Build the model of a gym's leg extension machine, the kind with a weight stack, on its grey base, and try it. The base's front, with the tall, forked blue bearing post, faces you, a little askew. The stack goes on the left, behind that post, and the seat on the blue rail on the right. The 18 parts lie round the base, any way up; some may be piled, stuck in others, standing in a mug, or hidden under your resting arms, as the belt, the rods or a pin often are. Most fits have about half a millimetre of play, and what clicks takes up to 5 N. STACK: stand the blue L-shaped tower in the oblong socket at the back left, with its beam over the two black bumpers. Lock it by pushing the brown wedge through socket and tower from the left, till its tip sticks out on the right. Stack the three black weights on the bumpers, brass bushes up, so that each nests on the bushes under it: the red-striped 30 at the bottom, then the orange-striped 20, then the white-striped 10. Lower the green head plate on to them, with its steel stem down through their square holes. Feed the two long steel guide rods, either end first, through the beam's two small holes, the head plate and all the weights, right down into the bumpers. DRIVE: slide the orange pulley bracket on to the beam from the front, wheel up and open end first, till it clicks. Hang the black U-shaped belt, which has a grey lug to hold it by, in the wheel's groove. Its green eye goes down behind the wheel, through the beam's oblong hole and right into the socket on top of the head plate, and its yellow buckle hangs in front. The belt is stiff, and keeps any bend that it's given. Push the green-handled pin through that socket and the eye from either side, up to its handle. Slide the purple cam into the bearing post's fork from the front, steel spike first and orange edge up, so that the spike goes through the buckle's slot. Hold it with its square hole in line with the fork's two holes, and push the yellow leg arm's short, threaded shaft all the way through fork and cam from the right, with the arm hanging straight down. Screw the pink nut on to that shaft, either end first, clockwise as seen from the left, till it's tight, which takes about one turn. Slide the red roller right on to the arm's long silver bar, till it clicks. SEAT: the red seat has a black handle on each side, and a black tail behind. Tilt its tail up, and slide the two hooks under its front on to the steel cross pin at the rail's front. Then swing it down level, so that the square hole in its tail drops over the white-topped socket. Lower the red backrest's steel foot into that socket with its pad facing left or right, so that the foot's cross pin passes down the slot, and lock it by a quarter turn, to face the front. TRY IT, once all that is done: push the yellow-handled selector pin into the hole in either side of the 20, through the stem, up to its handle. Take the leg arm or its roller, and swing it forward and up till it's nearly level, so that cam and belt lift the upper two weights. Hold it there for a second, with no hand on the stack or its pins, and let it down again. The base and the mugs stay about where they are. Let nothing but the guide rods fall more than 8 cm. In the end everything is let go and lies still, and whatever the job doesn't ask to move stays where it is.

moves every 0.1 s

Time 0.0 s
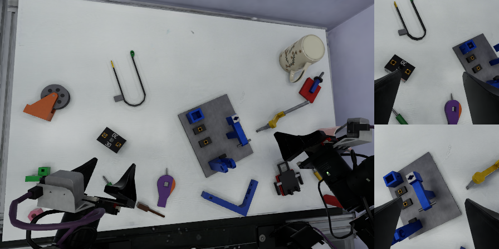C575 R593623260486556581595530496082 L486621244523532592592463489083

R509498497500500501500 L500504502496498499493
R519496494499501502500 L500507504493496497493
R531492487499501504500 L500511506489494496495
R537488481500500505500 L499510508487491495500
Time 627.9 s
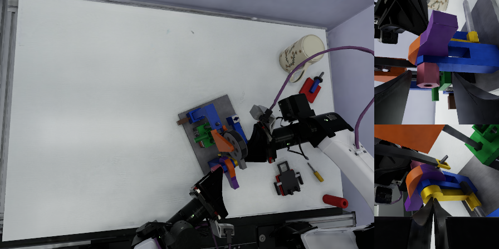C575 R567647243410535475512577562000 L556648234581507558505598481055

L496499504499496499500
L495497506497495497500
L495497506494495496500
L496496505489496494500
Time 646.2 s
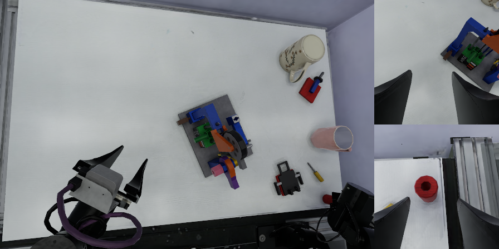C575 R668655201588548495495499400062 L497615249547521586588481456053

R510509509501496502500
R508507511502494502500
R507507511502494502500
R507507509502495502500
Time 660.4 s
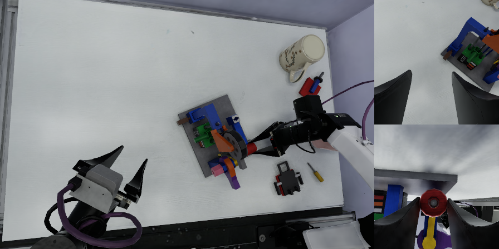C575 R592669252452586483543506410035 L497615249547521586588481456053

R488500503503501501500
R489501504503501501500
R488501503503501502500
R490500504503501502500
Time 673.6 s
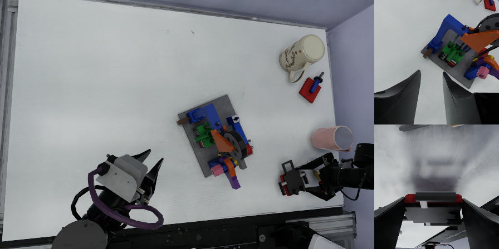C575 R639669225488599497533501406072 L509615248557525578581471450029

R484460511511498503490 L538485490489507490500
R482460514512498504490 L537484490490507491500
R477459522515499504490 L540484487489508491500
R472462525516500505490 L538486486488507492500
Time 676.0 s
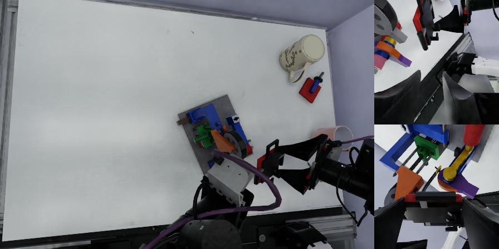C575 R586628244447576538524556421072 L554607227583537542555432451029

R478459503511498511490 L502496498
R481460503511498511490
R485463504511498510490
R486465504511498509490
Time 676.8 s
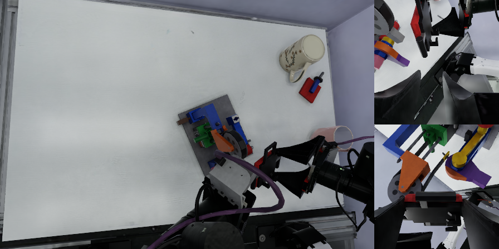C575 R580624242442572538521559422072 L554607227583537541555432451029

R490466504511498508490
R492468504510498507490
R492470504510499506490
R492470504510499506490
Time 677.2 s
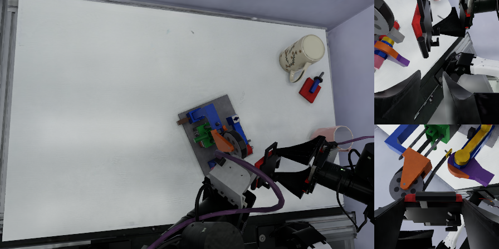C575 R580623242440570539521560423072 L554607227583537541555432451029

R493471504509499506490
R494473504509499506490
R496481503506499504490
R497492502503499502490
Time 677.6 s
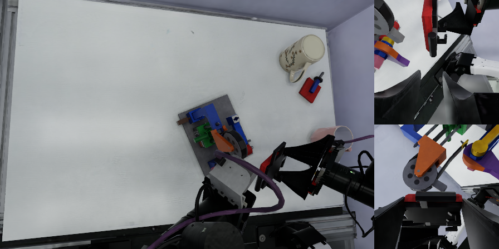C575 R578615243437564544518567428072 L554607227583537541555432451029

hold
R500503500
R500504500
R500504500
R501504500
R501504500
R501504500
R501504500
R501503500
R501503500
R501502500
R501502500
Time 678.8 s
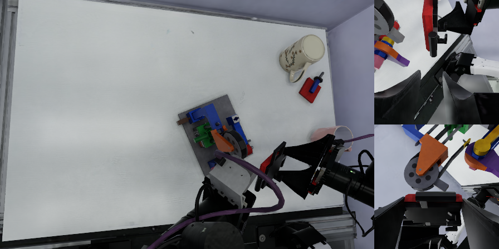C575 R578615243436563543518567428072 L554607227583537541555432451029

R501502500 L506502503501500499500
L511504506501499498500
L516506508
L517506509
L514505509
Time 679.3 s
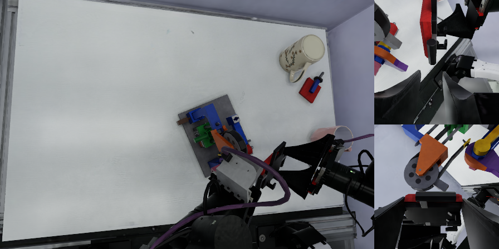C575 R578615243436564543518567428072 L558609229583537541555432451029

L512502508502499498500
L510499507503499498500
L510498507503499497500
L508498506502499498500
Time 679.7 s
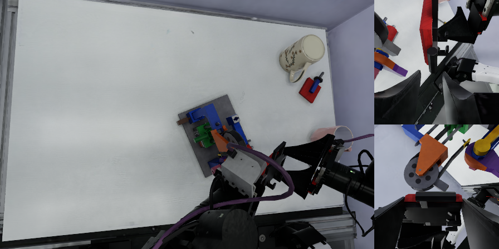C575 R578615243436564543518567428072 L561611230583537542555432451029

L508499506
L509500506
L508498505
L505497504
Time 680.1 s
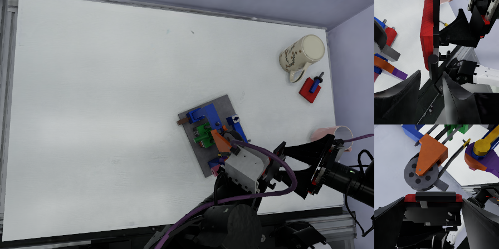C575 R578615243436564543518567428072 L563612231583537542555432451029

L503495503
L502494502
L502495502
L502495502
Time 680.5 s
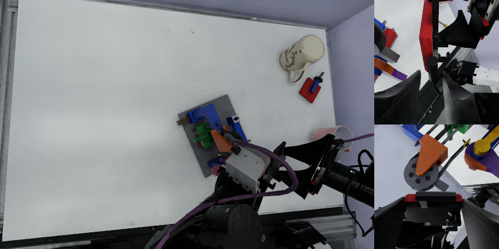C575 R578615243436564543518567428072 L563611231583536542555432451029

L501496502
L501497501
hold
hold
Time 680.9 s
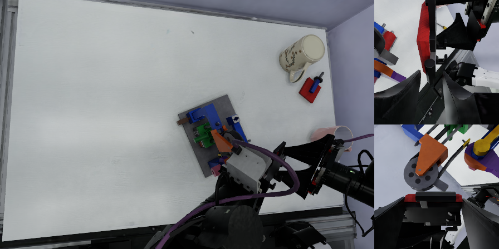C575 R578615243436564543518567428072 L563610232583535543554432451029

hold
hold
L500501500500500500471
L500501500500500500471
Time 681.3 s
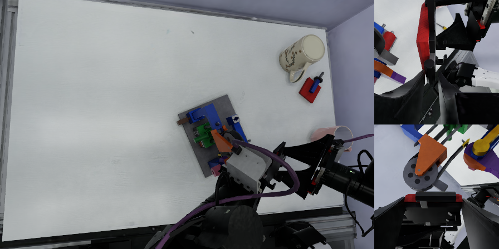C575 R578615243436564543518567428072 L563610232583535543554432451014

L500501500500500500483
L500501500500500500490
L500501500500500500490
L500501500500500500490
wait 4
R500500500500500500514
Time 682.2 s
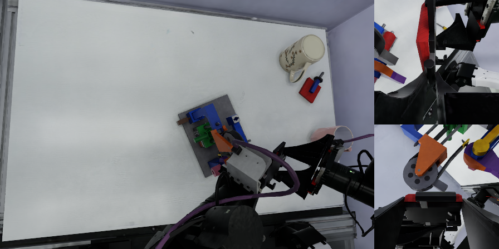C575 R578615243436564543518567428072 L563610232583535543554432451011

R500500500500500500510
R500500500500500500510
hold
R505496497
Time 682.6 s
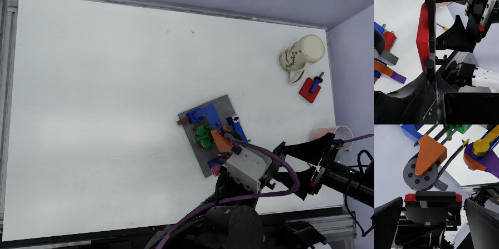C575 R578615243436564543518567428081 L563610232583535543554432451011

R510491495
R515486490
R517479486
R515473484
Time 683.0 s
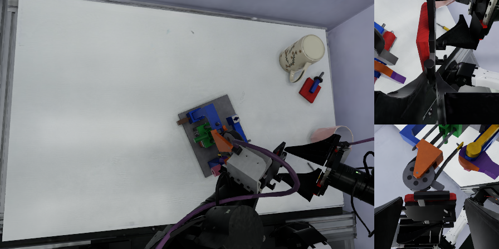C575 R583615242438566543517565426081 L563611232583535543554432451011

R513471483503498501500
R507478485502497501500
R502484488501497501500
R499488492501497501500
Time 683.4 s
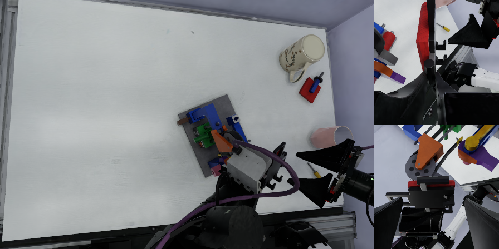C575 R586611240438566543518565426081 L563610232583535543554432451011

R498489494
R498488496503498502500
R498487497503499502500
R499488498503499502500
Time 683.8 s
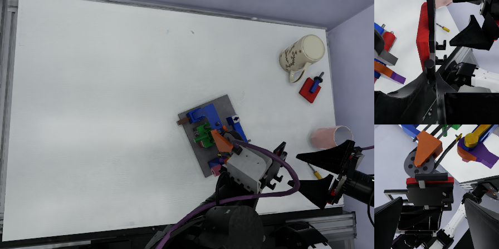C575 R585610239437565543518566427081 L564610232583535543554432451011

R499491498
R500495499
hold
hold
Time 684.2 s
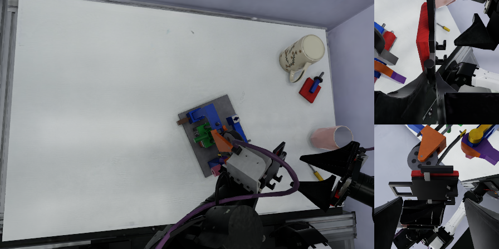C575 R585608238436563543518567428081 L563611232583535543554432451011

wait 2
L498495509497497500490
R500500501 L496491519494494500490
L494484531490490501490
L490476541486486500490
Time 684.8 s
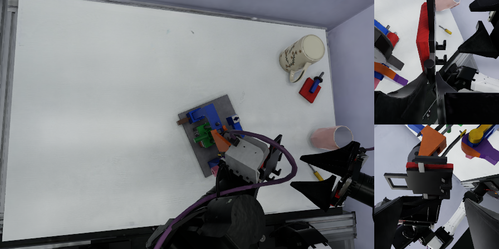C575 R585608238436563543518567428081 L563610237581538546557430457011

L489475534488487500490
L485477531486487500490
L482482530484487501490
L484486527485488501490
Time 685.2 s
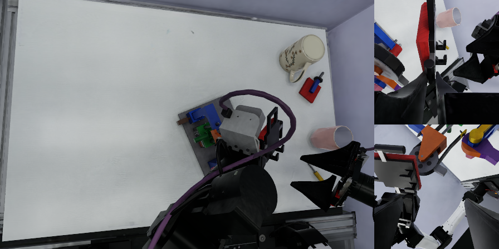C575 R585608238436563543518567428081 L561603247576540552560425471011

L480486528484487501490
L478486526482487500490
L480487521485489500490
L476486524484487499490
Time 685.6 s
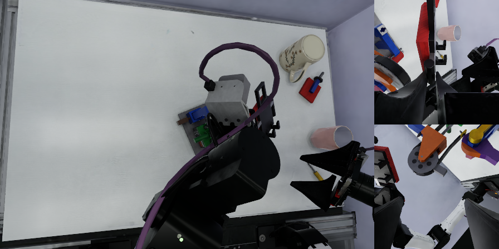C575 R585608239436563543518567428081 L555598258568546557562422490011

L473488522483486499490
L478489517485489499490
L474489519484487499490
L470491518482486499490
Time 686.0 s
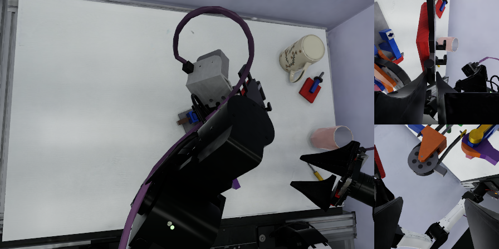C575 R585608239436563543518567428081 L549594266561552560560420508011

L476492513485489499490
L470493515484487498490
L467495513482486497490
L462492516481483496490
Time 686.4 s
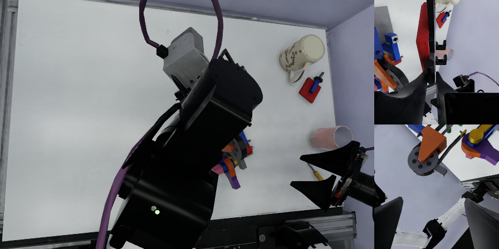C575 R585608239436563543518567428081 L541591274554557562555420525011

L457492518480481495490
L456497512479481495490
L457501507477482495490
L461507499476483494490
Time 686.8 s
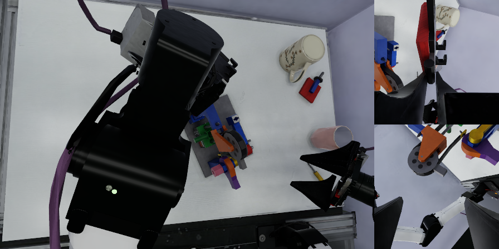C575 R585608239436563543518567428081 L528588282545563564543422546011

L465511495475484493490
L471518487473486492490
L477519484472487491490
L485522479472489490490
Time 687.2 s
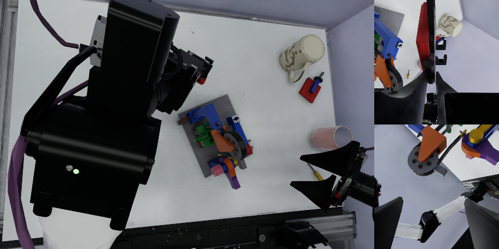C575 R585608239436563543518567428081 L520592282540572557529431567011

L491524475472491489490
L498529469471493489490
L502532463470494489490
L505526456472495489490
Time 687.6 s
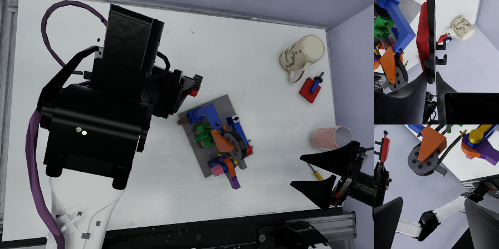C575 R585608239436564543518567428081 L520605279542582539518450585011

L507519451474496488490
L507507457481497489490
L508507459483498489490
L510510460483498490490
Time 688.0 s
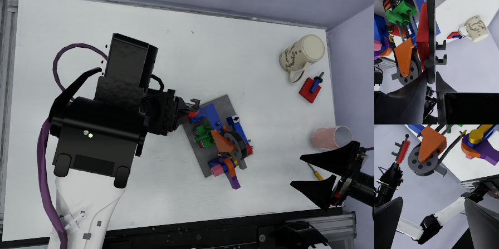C575 R585608239436564543518567428081 L521613269547585525511466594011

L509510463484498491490
L508512460482497491490
L509512458481497491490
L508511458482498491490
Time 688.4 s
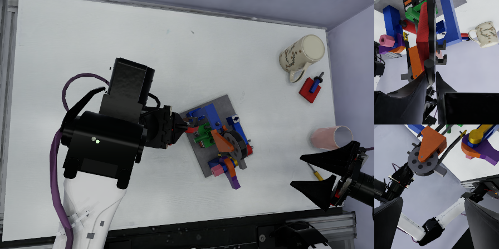C575 R585608239436564543518567428081 L522622261550585514506481598011

L508511456481498491490
L508512454481497491490
L506506462484498492490
L506501466486498493490
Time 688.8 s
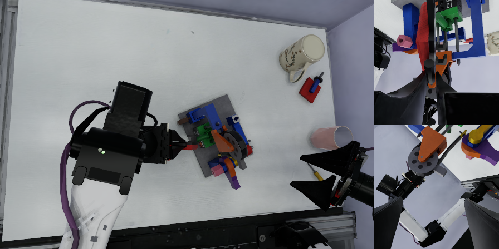C575 R585608239436564543518567428081 L523629252554584504502494600011

L505496473489499494490
R491499493502495499500 L504496475490499495490
R481499487504491498500 L504494477491500496490
R471497478506485496500 L504491481492500496490
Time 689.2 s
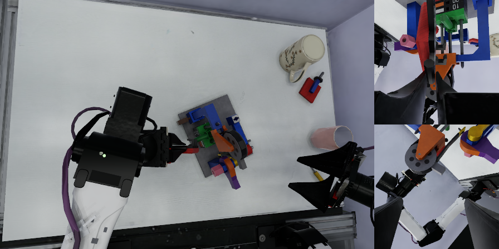C575 R582608237435564540522567429081 L523630250555583502500497600011

R465495472509482496500 L503490482493501496490
R474494477510485496500 L502491481493501496490
R476493476512485497500 L502491481493501496490
R476493475513484497500 L501492482493501497490
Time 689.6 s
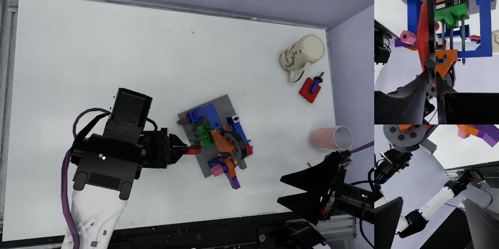C575 R573608228431565532535569437081 L524628249557582502500498600011

R478493479512486497500 L500495484493501498490
R476494478515484497500 L499499488494500500490
R477494480517484497500 L499501492495500501490
R481494485516487498500 L499502496
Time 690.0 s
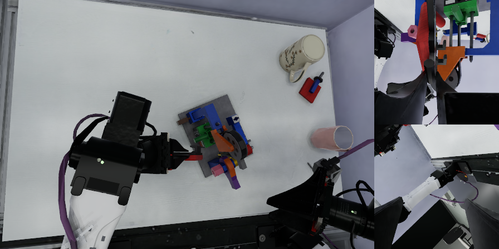C575 R566607219428565525548572450081 L524627246559581497501502600011

R482494487517487498500
R484495492518488498500
R485496494517489498500 L500501502
R484497496519489498500 L500501502
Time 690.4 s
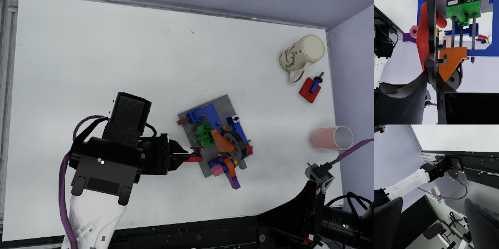C575 R561608214427565522556575464081 L524628246558581496501504600011

R485498500519490497500 L500500502
R485499502519490497500 L500500502
R488498504516493498500 L500500502
R490498508515495499500 L500500502
